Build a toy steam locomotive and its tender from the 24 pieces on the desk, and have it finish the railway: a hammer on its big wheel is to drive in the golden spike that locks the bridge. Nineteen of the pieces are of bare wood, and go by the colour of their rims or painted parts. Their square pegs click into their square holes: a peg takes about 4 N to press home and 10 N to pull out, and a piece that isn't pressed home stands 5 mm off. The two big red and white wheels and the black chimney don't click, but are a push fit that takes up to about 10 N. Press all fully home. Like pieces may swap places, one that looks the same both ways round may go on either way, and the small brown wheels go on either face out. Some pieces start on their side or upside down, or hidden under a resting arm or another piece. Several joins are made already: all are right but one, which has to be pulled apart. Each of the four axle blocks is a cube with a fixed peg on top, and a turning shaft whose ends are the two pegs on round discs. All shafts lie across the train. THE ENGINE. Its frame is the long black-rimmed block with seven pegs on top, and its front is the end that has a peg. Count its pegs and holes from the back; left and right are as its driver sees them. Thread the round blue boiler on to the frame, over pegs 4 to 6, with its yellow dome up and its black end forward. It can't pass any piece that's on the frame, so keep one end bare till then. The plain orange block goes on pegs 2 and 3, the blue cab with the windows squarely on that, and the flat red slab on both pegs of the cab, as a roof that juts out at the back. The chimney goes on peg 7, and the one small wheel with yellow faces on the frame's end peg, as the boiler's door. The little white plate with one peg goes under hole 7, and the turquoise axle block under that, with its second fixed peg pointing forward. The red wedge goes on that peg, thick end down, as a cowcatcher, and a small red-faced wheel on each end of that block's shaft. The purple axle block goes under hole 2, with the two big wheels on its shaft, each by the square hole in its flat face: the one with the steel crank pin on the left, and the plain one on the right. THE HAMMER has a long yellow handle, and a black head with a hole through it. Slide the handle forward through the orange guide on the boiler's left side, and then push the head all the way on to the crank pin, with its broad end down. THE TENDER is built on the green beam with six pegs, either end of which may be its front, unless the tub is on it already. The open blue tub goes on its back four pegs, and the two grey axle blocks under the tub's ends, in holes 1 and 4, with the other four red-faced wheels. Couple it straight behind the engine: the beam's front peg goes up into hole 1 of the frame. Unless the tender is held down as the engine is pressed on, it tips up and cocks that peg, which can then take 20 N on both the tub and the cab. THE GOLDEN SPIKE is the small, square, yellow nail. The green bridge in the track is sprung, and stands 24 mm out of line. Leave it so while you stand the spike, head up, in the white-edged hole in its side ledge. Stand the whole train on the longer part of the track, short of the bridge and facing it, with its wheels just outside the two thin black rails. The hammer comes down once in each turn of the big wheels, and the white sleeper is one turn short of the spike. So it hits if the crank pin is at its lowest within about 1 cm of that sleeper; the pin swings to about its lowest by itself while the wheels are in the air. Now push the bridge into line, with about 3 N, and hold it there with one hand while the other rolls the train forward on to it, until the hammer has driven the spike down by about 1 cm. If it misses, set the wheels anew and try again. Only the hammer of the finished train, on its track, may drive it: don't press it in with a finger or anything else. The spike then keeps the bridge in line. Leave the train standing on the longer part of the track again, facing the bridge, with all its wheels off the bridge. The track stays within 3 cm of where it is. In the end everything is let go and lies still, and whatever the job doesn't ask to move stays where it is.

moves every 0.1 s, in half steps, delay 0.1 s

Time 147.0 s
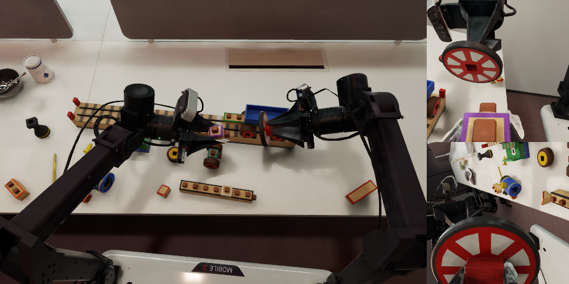C564 R531649330406535505532591474026 L505649324599516495499479402031

R454468477505488518490
R452466477505488518490
R458466479505488516490
R471470484505490514490
R475476488503494512490
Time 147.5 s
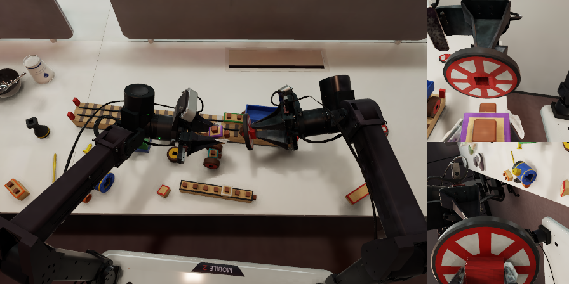C564 R522647327404528499527593477026 L505649324599516495499479402031

R477480490503496510490
R479480491505496508490
R483482493505496508490
R485486493504496506490
R483486493504496506490
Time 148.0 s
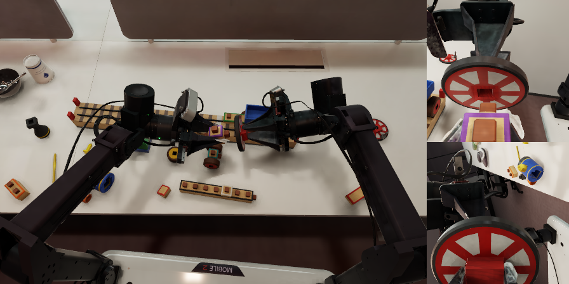C564 R517647326403525498525594477026 L505649324599516495499479402031

R485486493504498504490
R494484494
R498482496504498504490
R500484496504498506490
R500484496504498506490
